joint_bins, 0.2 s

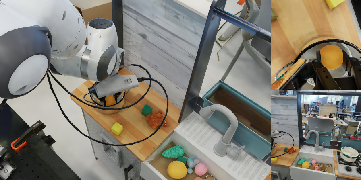R joints 4 59 9 -95 -24 148 -38, 600 135 201, -6 -8 -99, -93 37 2, 39. Camera 255 -349 1078, 41 42 -81, 71 -70 0

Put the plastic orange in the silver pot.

128 128 127 127 127 130 129 0
